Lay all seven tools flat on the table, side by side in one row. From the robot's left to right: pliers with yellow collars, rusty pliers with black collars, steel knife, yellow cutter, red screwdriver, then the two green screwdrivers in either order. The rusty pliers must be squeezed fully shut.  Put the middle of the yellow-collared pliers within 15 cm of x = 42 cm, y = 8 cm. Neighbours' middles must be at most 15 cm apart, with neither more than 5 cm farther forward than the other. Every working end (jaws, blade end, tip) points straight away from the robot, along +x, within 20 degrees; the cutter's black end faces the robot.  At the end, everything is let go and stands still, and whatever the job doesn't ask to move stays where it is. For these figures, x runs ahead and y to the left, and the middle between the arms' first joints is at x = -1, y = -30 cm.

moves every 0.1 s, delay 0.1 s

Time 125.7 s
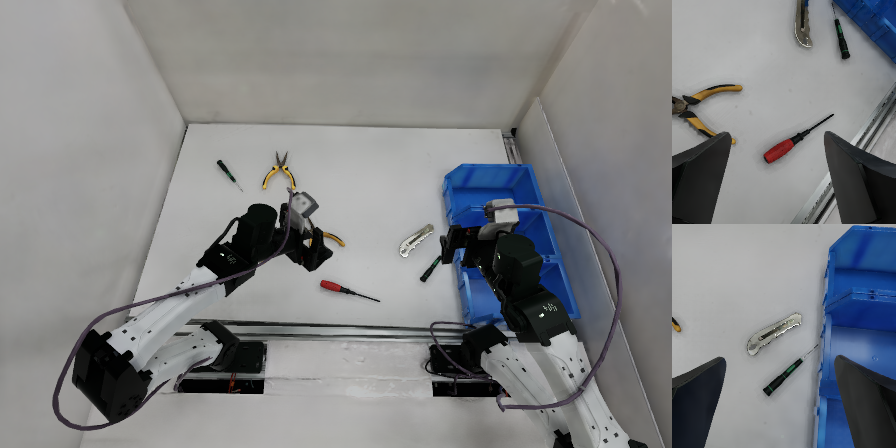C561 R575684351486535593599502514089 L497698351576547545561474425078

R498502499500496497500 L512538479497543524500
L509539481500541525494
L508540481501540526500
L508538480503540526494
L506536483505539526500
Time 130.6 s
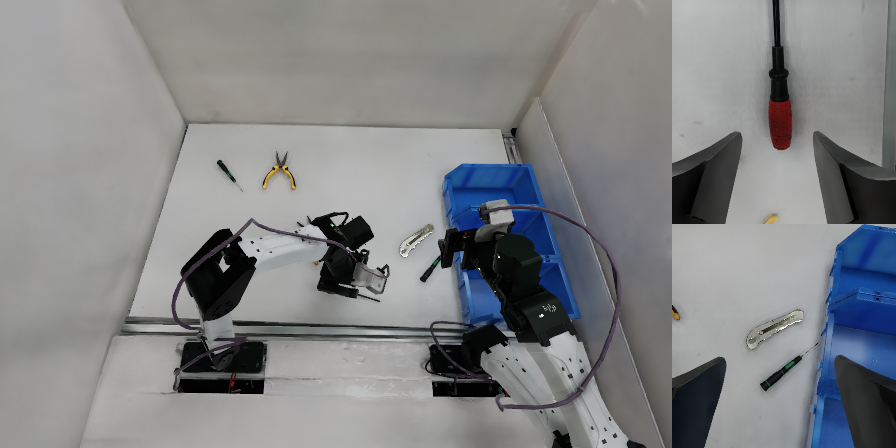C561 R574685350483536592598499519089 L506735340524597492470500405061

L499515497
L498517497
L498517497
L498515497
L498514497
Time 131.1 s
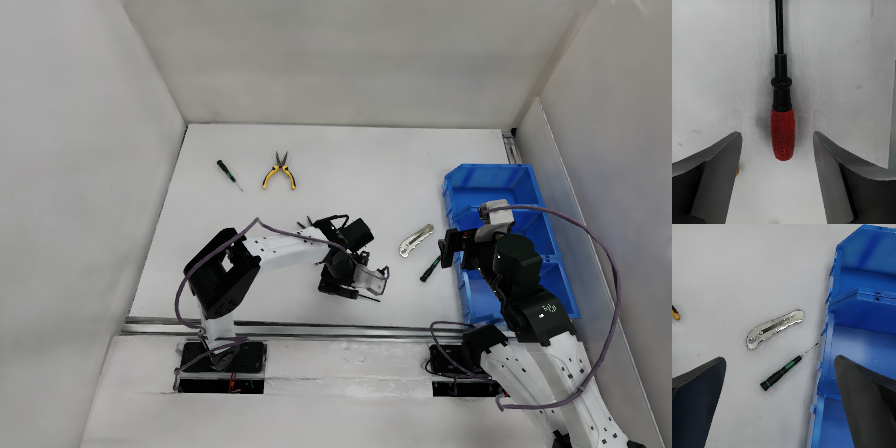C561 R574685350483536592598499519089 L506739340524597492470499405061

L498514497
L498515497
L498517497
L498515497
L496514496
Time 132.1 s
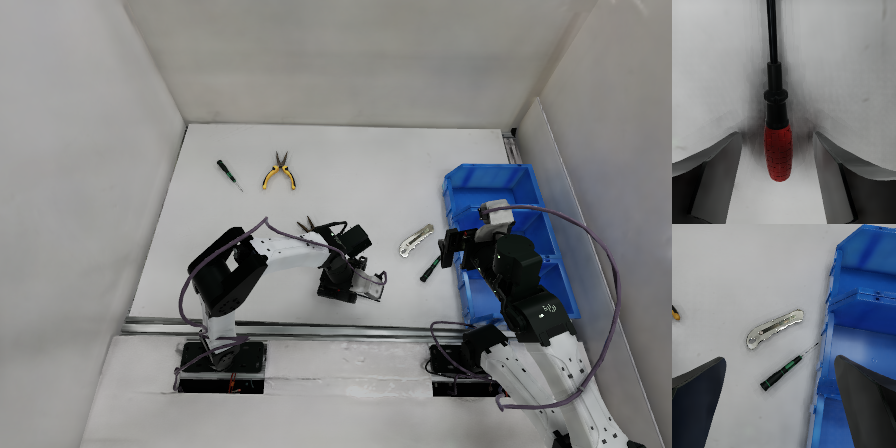C561 R574685350483536592598499519089 L505744340524597492470500405061

hold
L500499500
hold
hold
hold
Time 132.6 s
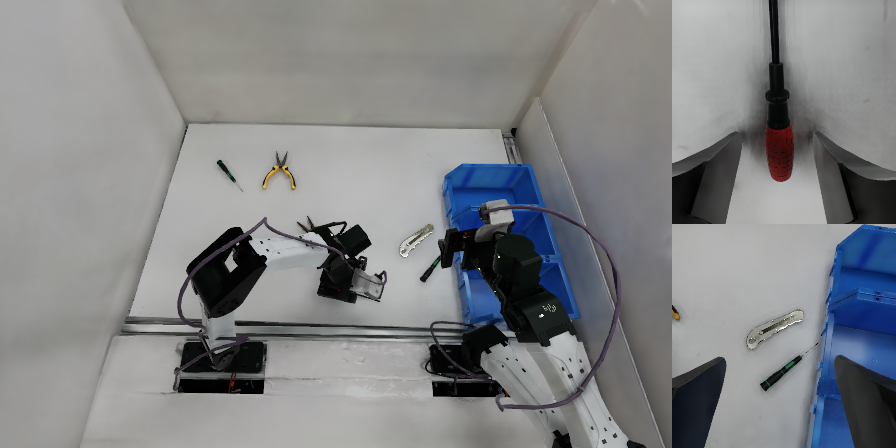C561 R574685350483536592598499519089 L505744340525597493470500405061

hold
L499500499500500500460
L499501499500500500460
L499501499500500500460
L499501499500500500477
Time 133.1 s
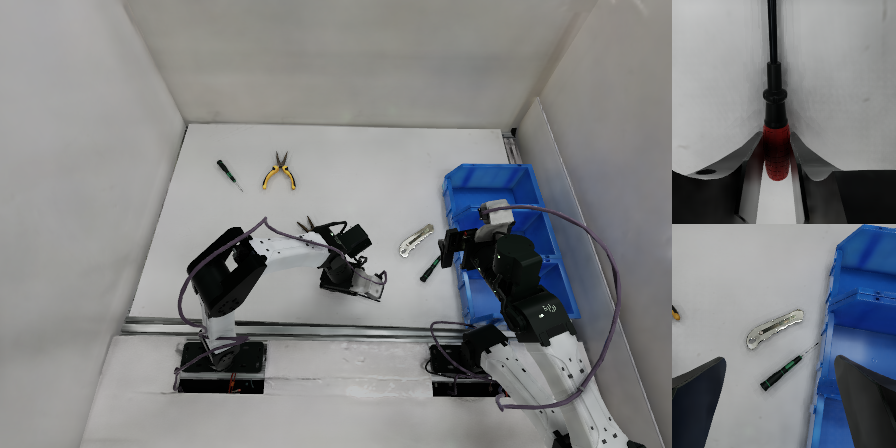C561 R574685350483536592598499519089 L505744340524597492470500405022

L499501499500500500479
L499501499500500500479
L499501499500500500479
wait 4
L499484499
L499468499
L499457501500498500490
L503449505501496498490
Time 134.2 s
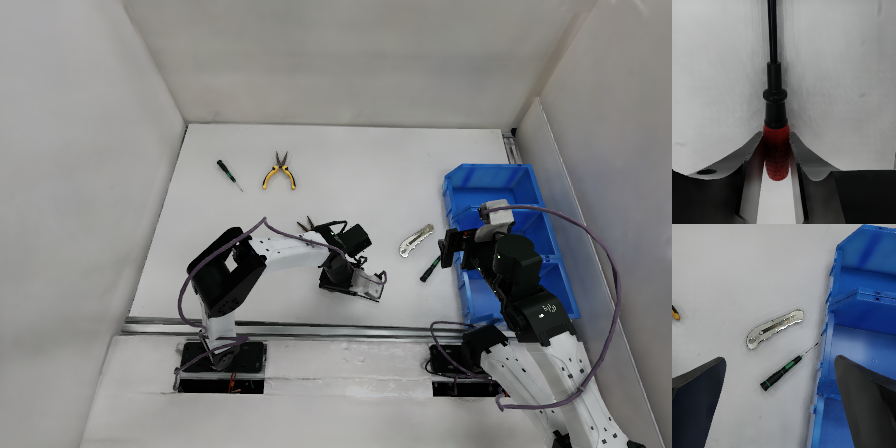C561 R574685350483536592598499519089 L504741339522597491470498405022

L504453513502488498490
L502463517500480499490
L501475525499469500490
L500484533499460500490
L501492539499453501490
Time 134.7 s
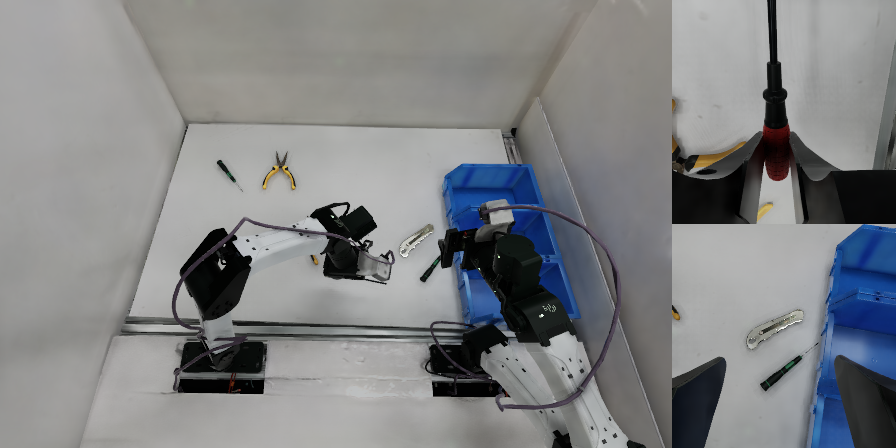C561 R574685350483536592598499519089 L508728346526596499491501400022

L503498541498451501490
L505498542498450500490
L506496543499449499490
L506495544500448499490
L505495543500448499490
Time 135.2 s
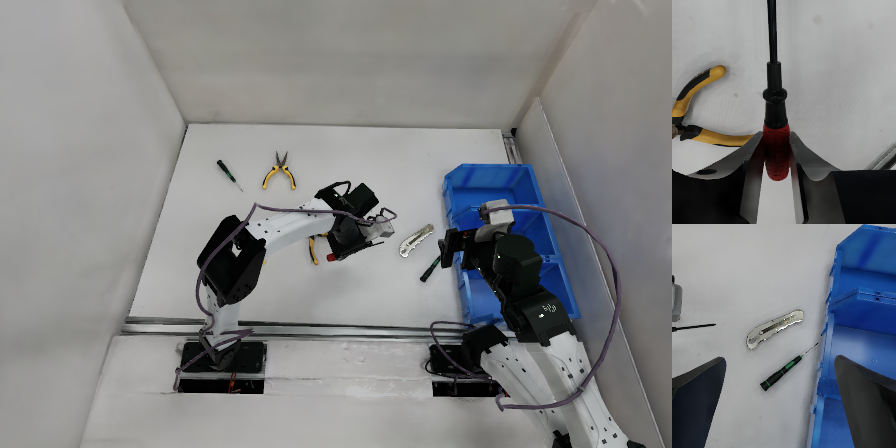C561 R574685350483536592598499519089 L510729361522597511545500411022

L504496543500448500490
L502496542500448500490
L502499542500448500490
L500503542500448500490
L499510540500449501490
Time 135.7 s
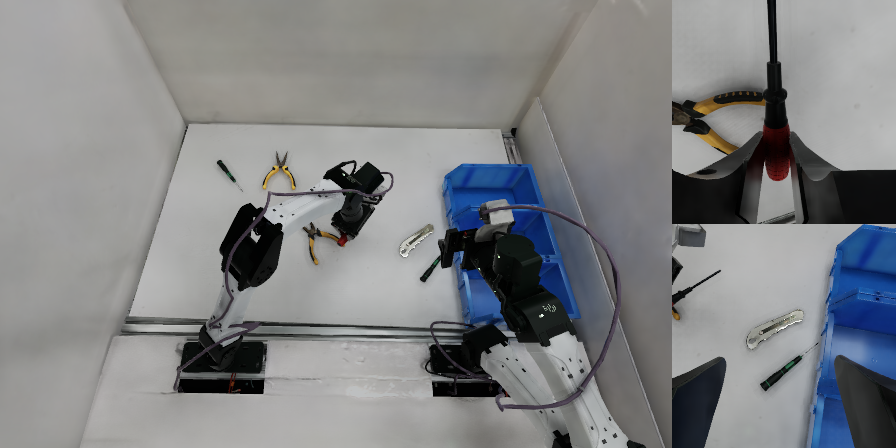C561 R574685350483536592598499519089 L515729376512597521587500450022

L498516538500451501490
L496520530500459501490
L495520524501466501490
L494514516501477501490
L496508513503485501490
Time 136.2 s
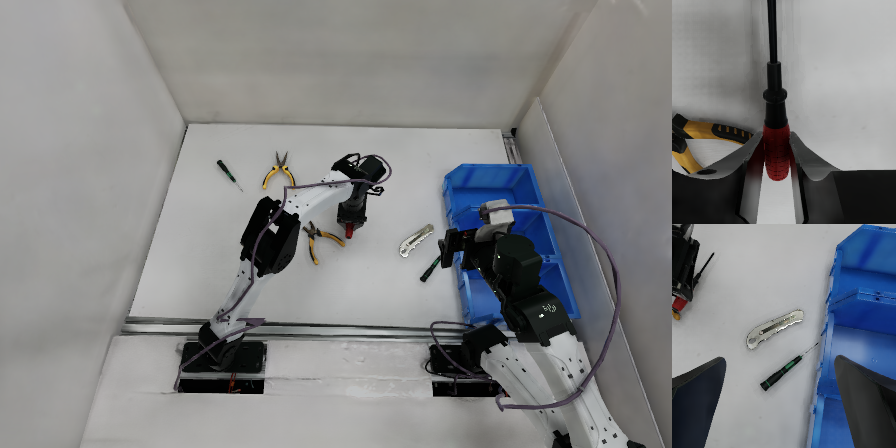C561 R574685350483536592598499519089 L515739385500597522600502492022

L497504511503491500490
L497503511504494500490
L497506510503495500490
L497509510503496500490
L495511509503496501490
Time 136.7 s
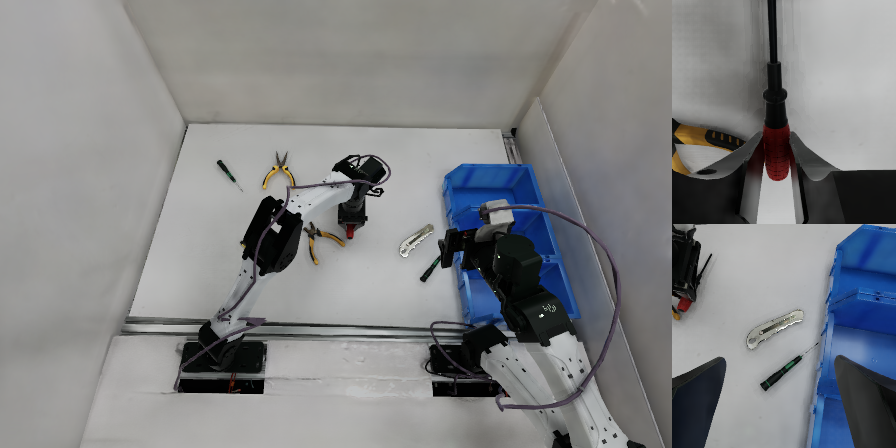C561 R574685350483536592598499519089 L516740386500597523600501497022

L495513508502496501490
L495513508502496501490
L496513509503497501490
L495513509503497501490
L495513509503497501490
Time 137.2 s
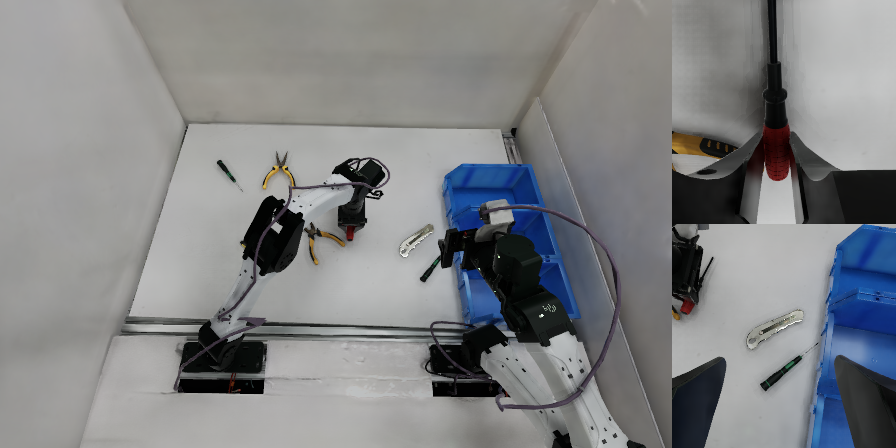C561 R574685350483536592598499519089 L516743386500597523600501497022

L496510509503497501490
L495508508502497501490
L495507507501497501490
L495507507501497501490
L495507507501497501490
L495507507501497501490
L495507507501497501490
L495507506501497501490
L495502506501497501505
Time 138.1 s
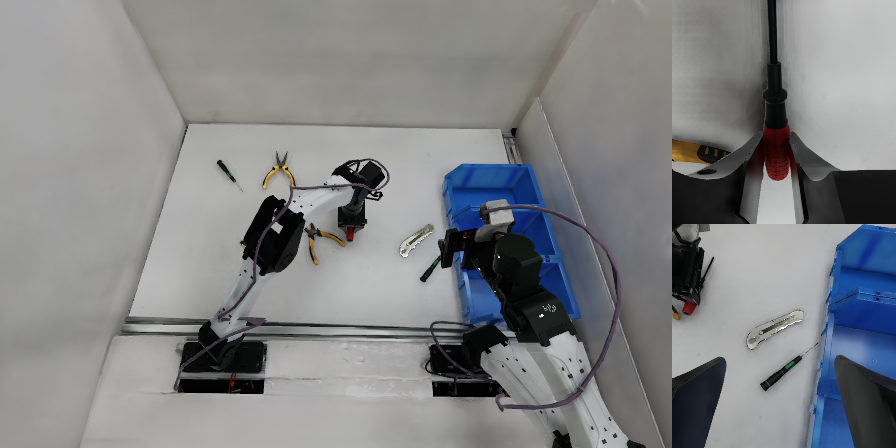C561 R574685350483536592598499519089 L516744386500597524600501498022

L496497506
L496496506501498502514
L496496505501499502508
L496495503501499502520
L498493501501500501512
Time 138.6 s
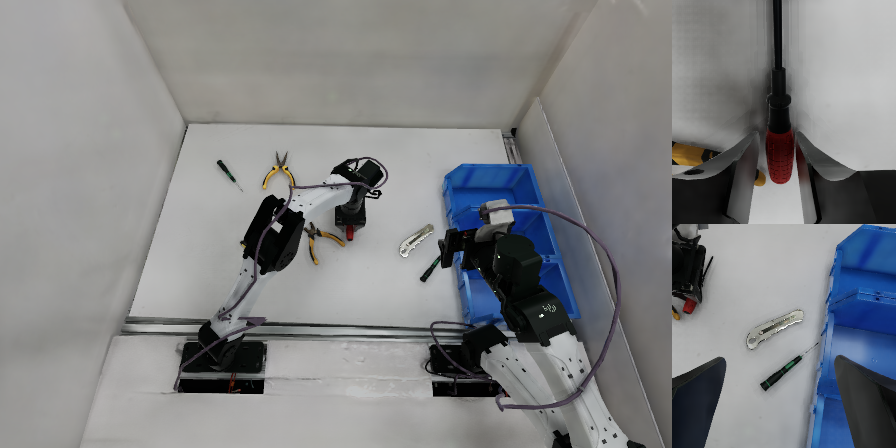C561 R574685350483536592598499519089 L515744388499597524600501500034

L499478500501500501510
L500463500
L504453500501502500500
L506451498502503500500
L517460491504510501500
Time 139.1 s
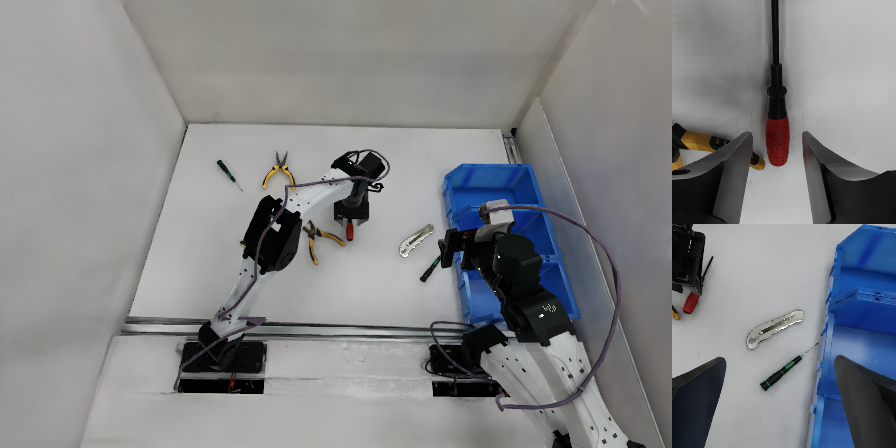C561 R574685350483536592598499519089 L517734390501596528600499500043

L527469485505517503500
L546477482510527502510
L563481479514535501510
L571485480516539499512
L577485487519540495506
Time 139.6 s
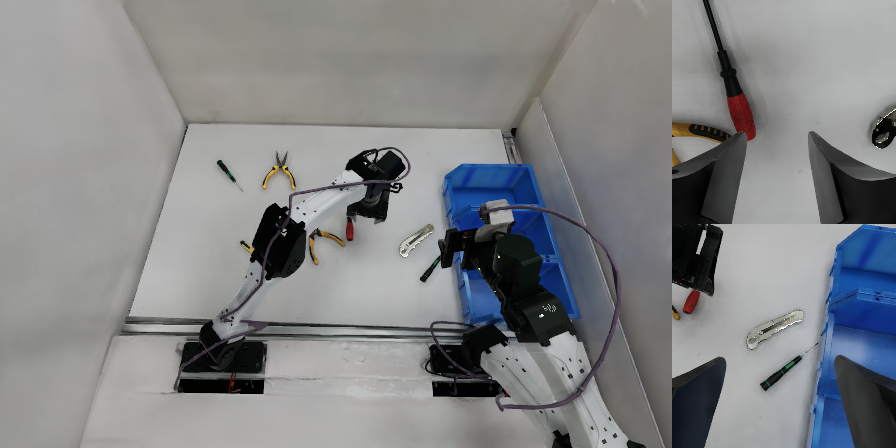C561 R574685350483536592598499519089 L532729384509594534596501473055

L578486494520540491509
L579487496520540489506
L573493498518537487507
L569499497515534487500
L554504497511526488500
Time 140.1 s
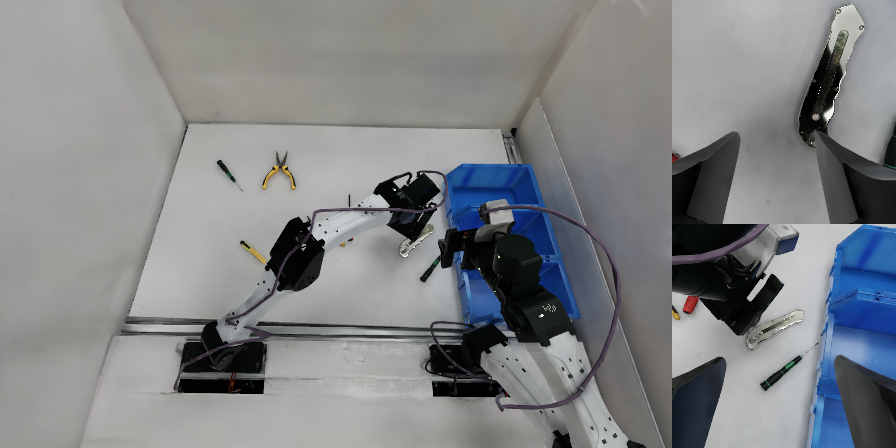C561 R574685350483536592598499519089 L556731380533585541576501436066

L540509496508520491500
L526510495505513493500
L520509495504510494500
L518501495503507495500
L517494495503506495500
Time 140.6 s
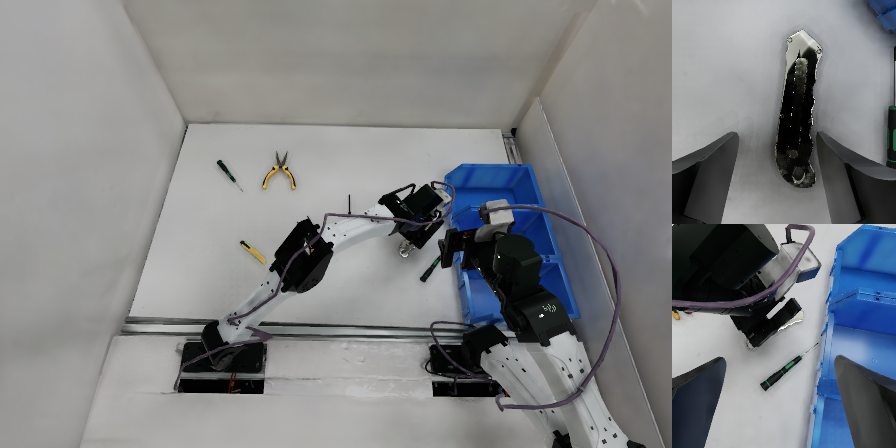C561 R574685350483536592598499519089 L561739380541582540568501427066

L517488495503506495500
L516487495503506495500
L515487494503505495500
L514487494502505495500
L513488493502505496500
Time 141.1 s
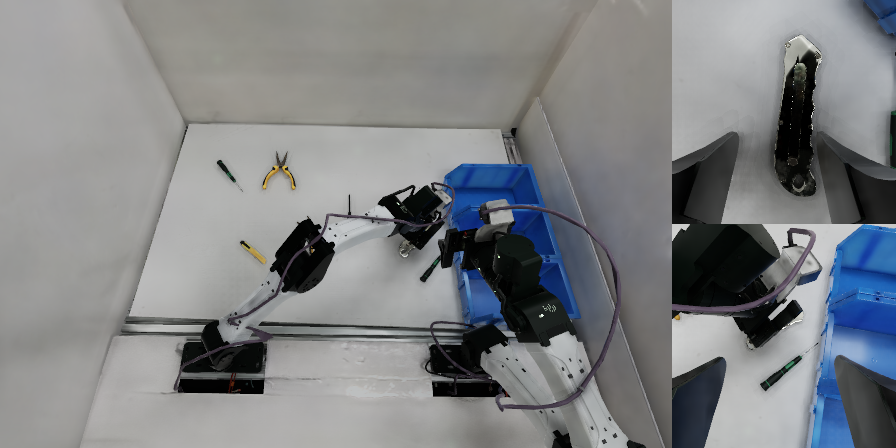C561 R574685350483536592598499519089 L562740381542581541568501427066

L513488493502505496500
L513488493502505496500
L513488493502505496500
L512488493502505496500
L512488492501505497500
L511489493501505497500
L509488494501504497500
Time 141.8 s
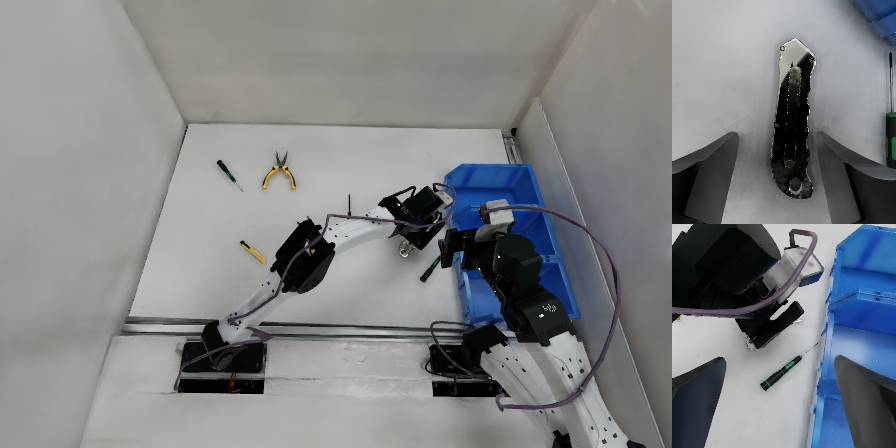C561 R574685350483536592598499519089 L563739380543581540567501426066

L508488496501504497500
L508488496501503497500
L508488496501503497500
L508488496501503497500
L508488496501503497500
L508488496501503497500
L508488496501503497500
L508489496501503497500
L507489497502503497500
L506489498502502498500
L505489499502501498500
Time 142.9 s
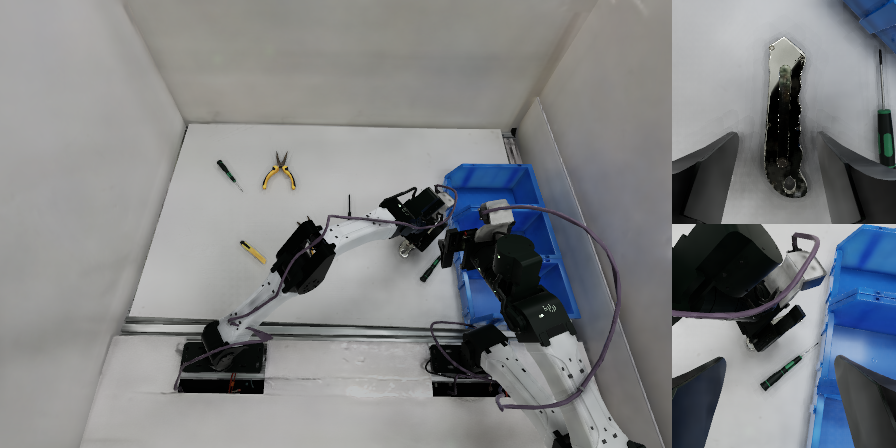C561 R574685350483536592598499519089 L564739379545580539565500424066

L504489500
L504489500
L503489500
L505492501
L507494501501501498500
L508497501501502498500
L509497502501502498500
L507501501
L506505501
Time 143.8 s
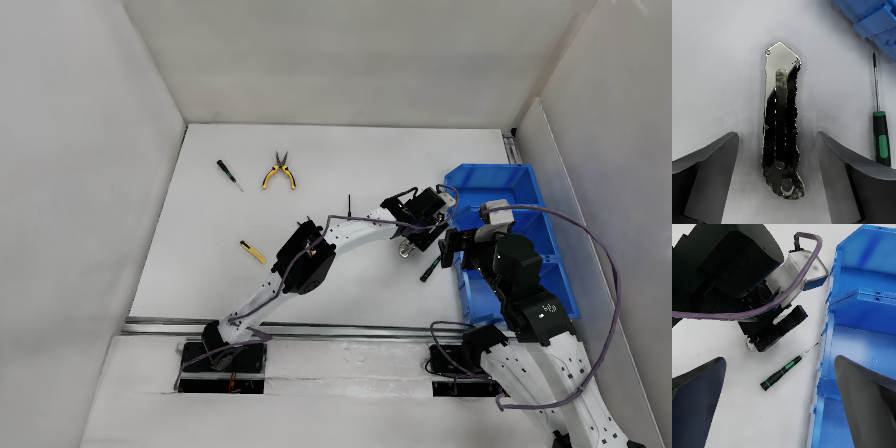C561 R574685350483536592598499519089 L565739379546580539565500424066

L505506500
L505508500
L504511500
L502515499
L501518498
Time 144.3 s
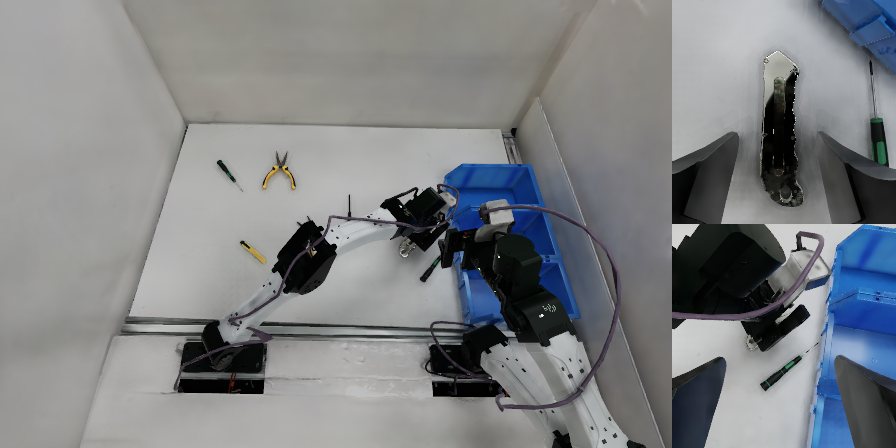C561 R574685350483536592598499519089 L566740380547579540565500424066

L501518498
L500516497
L499515497
L498515496
L500500500500500500500
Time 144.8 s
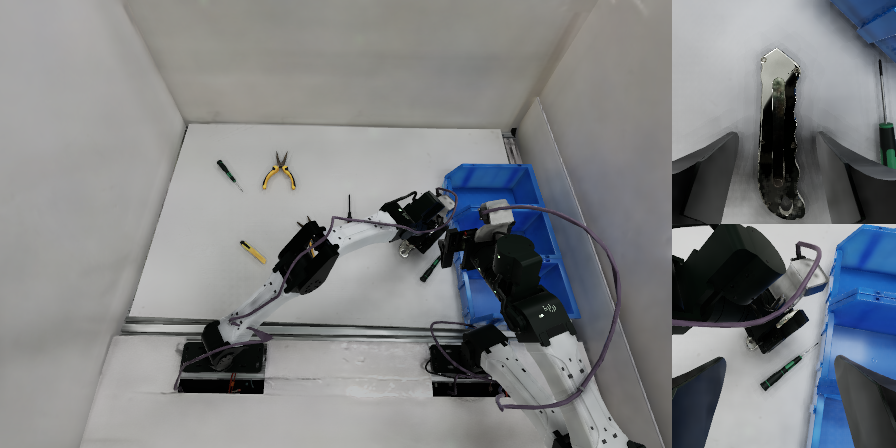C561 R574685350483536592598499519089 L567743380548578541564500423066

L500500500500500500500
hold
hold
L499501499499500501460
L499501499499500501460
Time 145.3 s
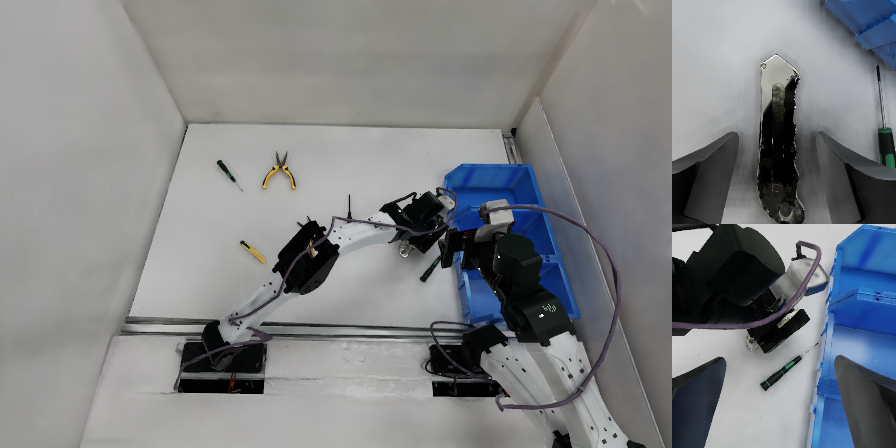C561 R574685350483536592598499519089 L567743380549577541564500423054

L499501499499500501460
L499501499499500501470
L499501499499500501470
L499501499499500501470
hold
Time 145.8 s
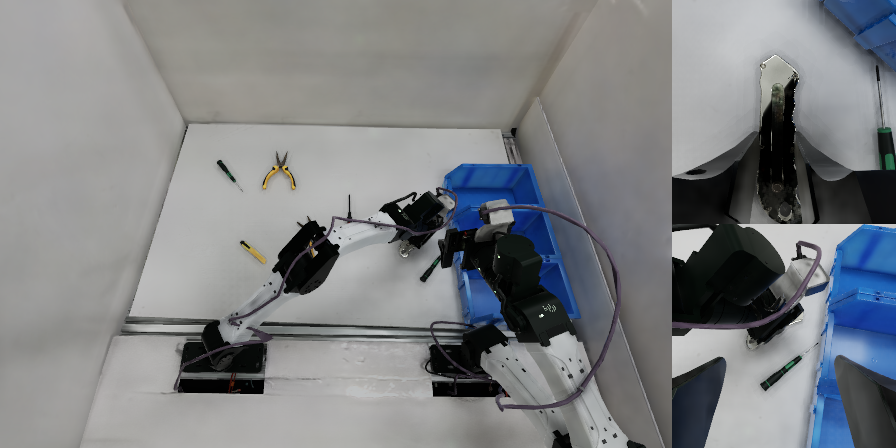C561 R574685350483536592598499519089 L567743380549577541564500423030

hold
hold
hold
hold
L500480500
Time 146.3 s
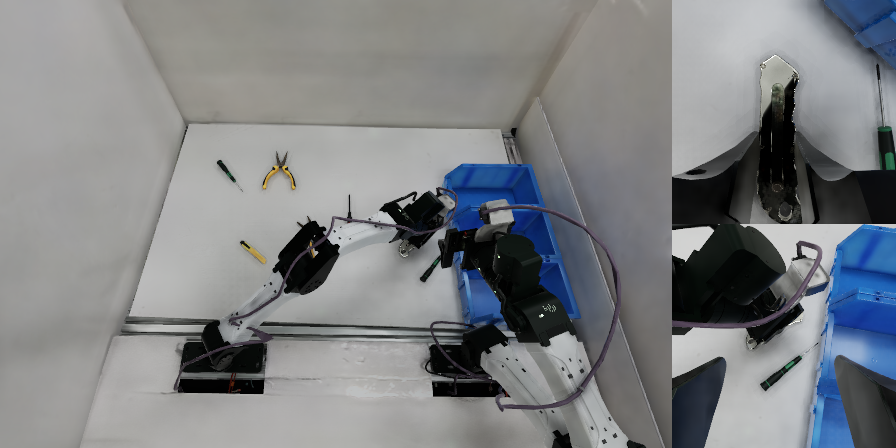C561 R574685350483536592598499519089 L567743380548578540564500423030

L500460500
L497447501501499499490
L494440503502498498490
L477447504501494499490
L462444506501491499490
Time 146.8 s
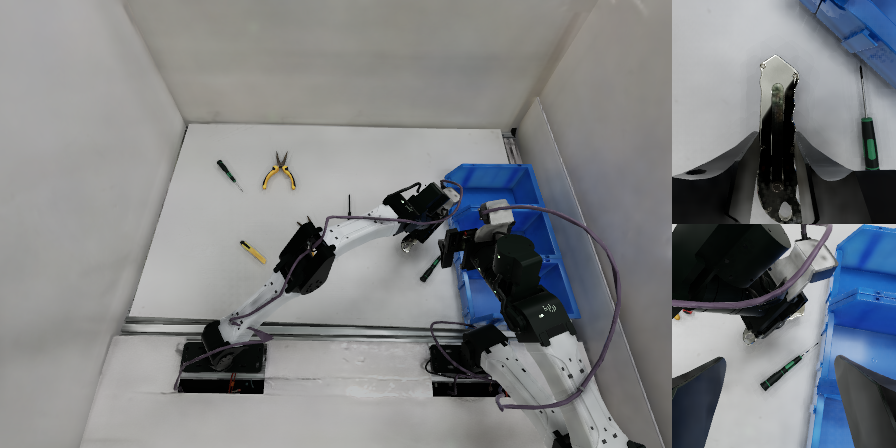C561 R574685350483536592598499519089 L566734379546580539564500423030

L445446512503485497490
L429447521505479495490
L421455529507475494490
L423462535509474492490
L427470534510474492490
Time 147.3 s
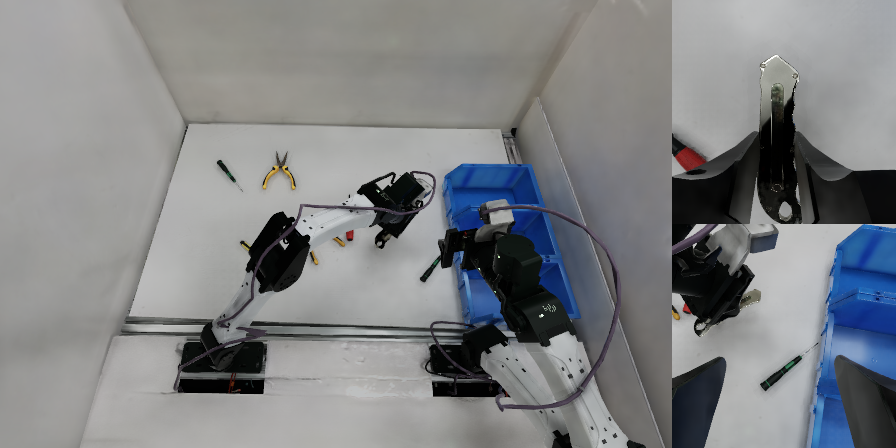C561 R574685350483536592598499519089 L539727382533584543577502437030

L429475531509475492490
L429475529509475493490
L429474530510475493490
L427472530511475494490
L425473529511475494490
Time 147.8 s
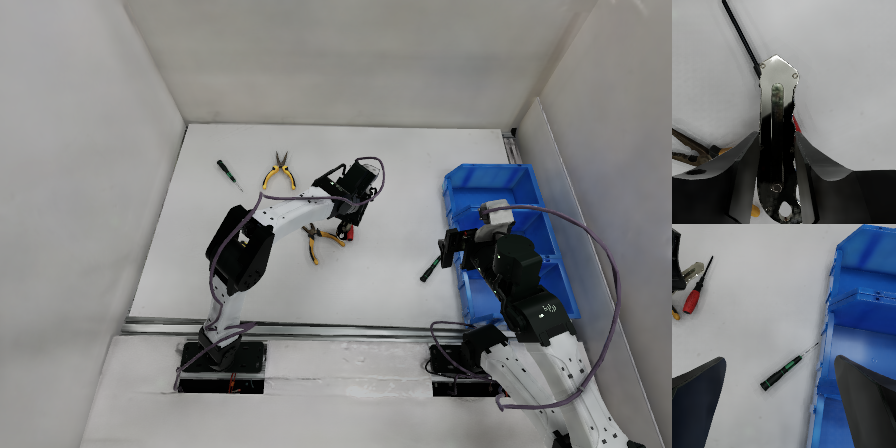C561 R574685350483536592598499519089 L510727389520584551592502461030

L424477527510475495490
L423482526510475496490
L426493524509476497490
L429503522509478498490
L443511519509482498490
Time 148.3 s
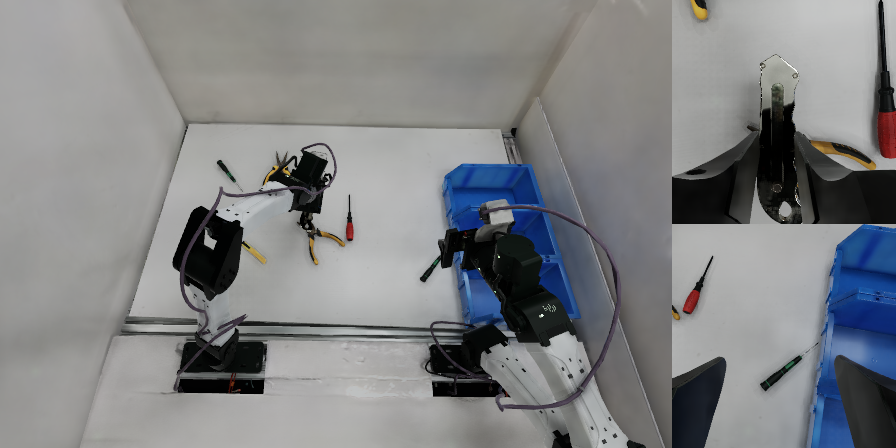C561 R574685350483536592598499519089 L484727396506583556599502486030

L456514517510485498490
L476510516511490497490
L490508515511494497490
L496503514510496498490
L497503512508496498490
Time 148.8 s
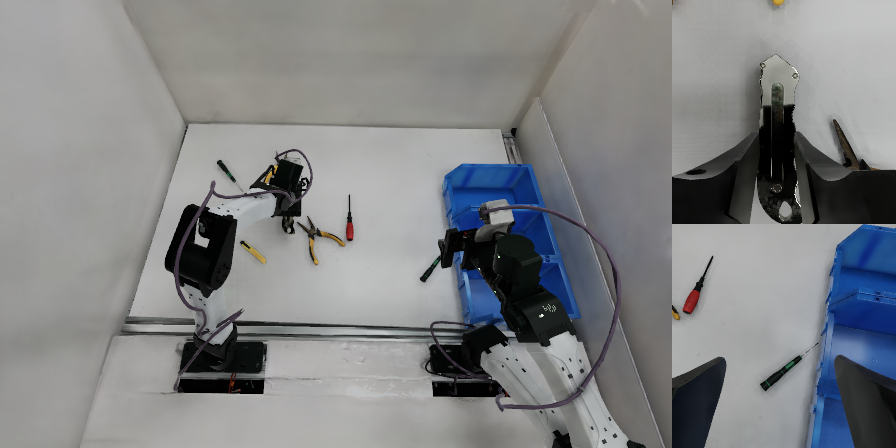C561 R574685350483536592598499519089 L471736399500581558600501498030

L496504510507496499490
L495504508506496499490
L494505506505496500490
L494505506505496500490
L494505506505496500490
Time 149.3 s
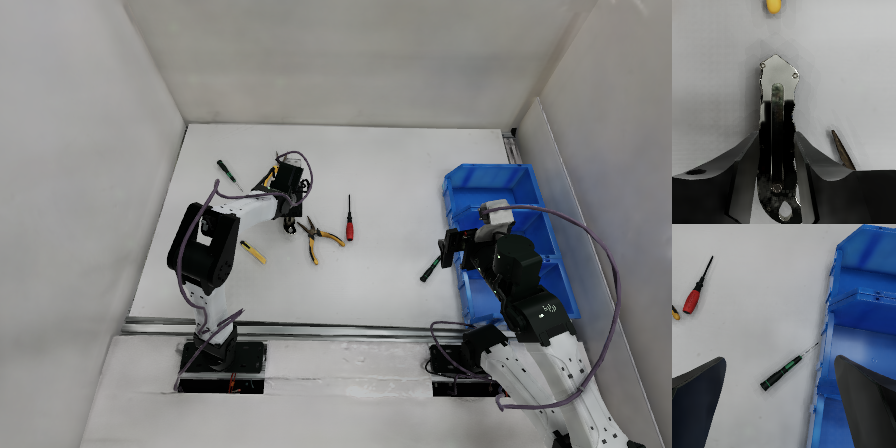C561 R574685350483536592598499519089 L472738400501580559600501498030

L494505505505496500490
L494505505505496500490
L494505505505496500490
L494505505505496500490
L494505505505496500490
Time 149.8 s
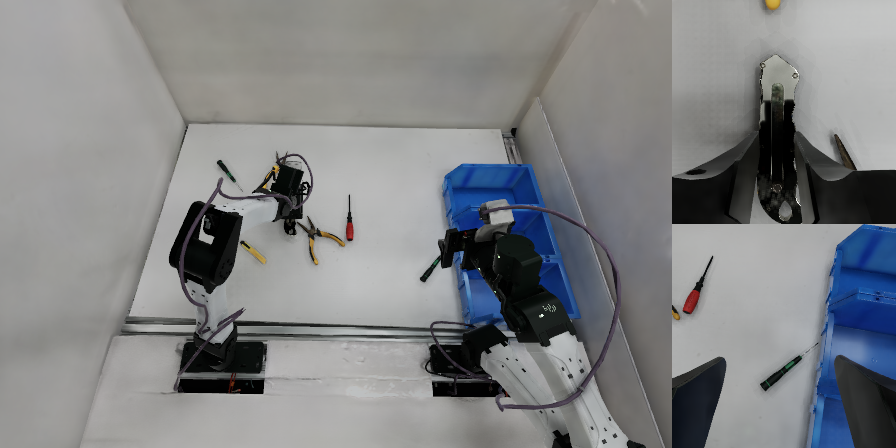C561 R574685350483536592598499519089 L472741400501580560600501498030

L494505505505496500490
L494505506505496500490
L494505506505496500490
L494505505505496500490
L493504503504496500490
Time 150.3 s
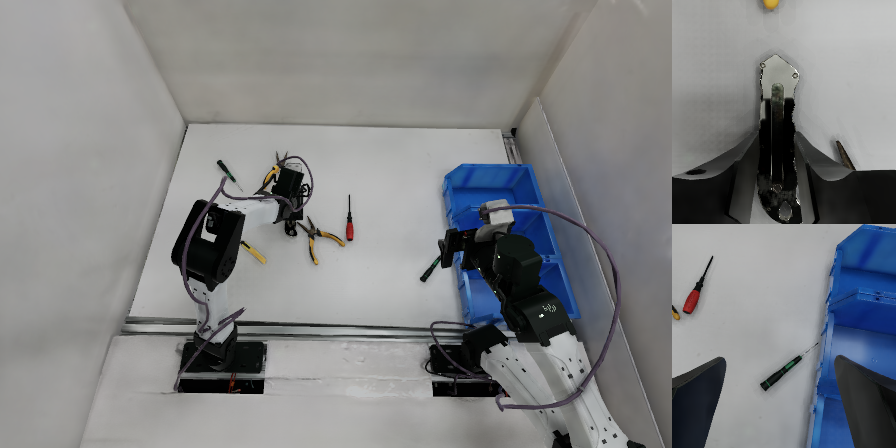C561 R574685350483536592598499519089 L472743401501579561600500498030

L493504502503496500490
L492504501502496501490
L492504501502496501490
L492504501502496501490
L492504501502496501490
L492504501502496501490
L493504500502497501490
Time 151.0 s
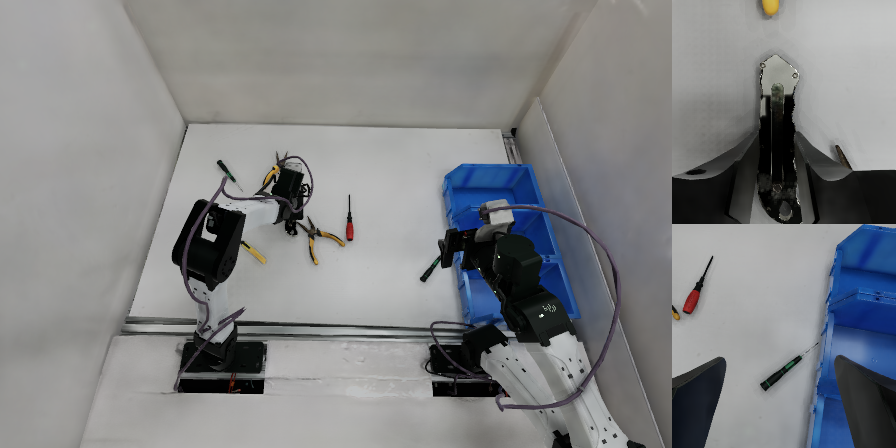C561 R574685350483536592598499519089 L472743401501578562600500499030

L494504499
L495503497
L495504497
L495504496
L495504496
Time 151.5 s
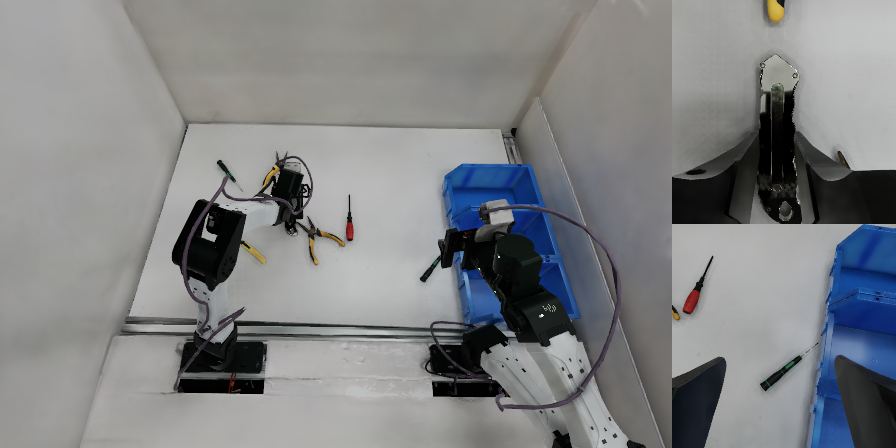C561 R574685350483536592598499519089 L471743402500577564600500500030

L495504496
L495504496
L495504496
L495501496498499501505
L495498495
L495497495498499501514
L496497495498499501508
L496496496498499501521
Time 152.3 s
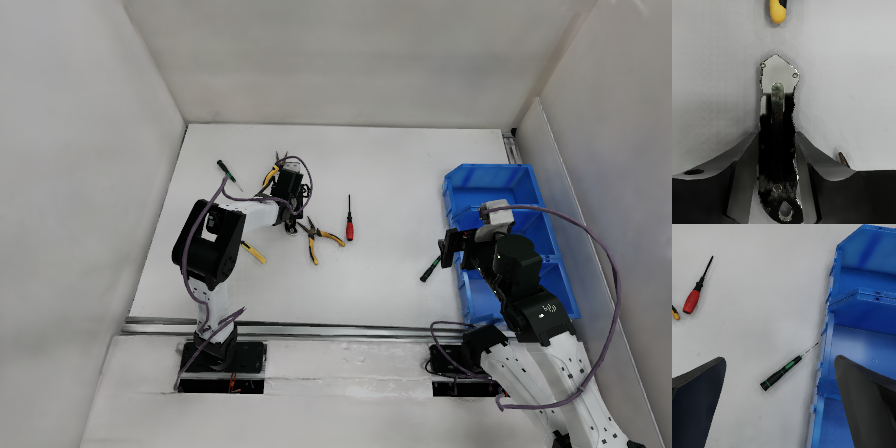C561 R574685350483536592598499519089 L471743402500577564600500501041

L497495496498500501513
L498481496498500500511
L500468495
L502460494497499500500
L505452495498498499500
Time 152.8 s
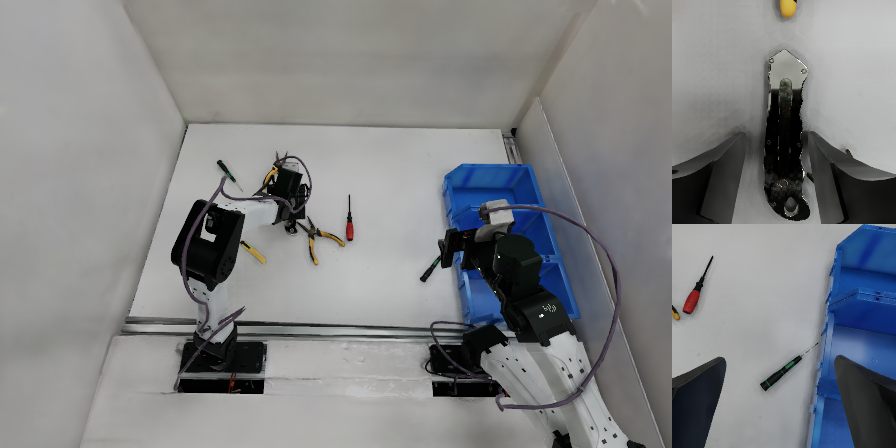C561 R574685350483536592598499519089 L469742400497580561600502502053

L513452493497492498507
L520458485493487498507
L529469473486479497513
L535479462481473496509
L534494454476468495515
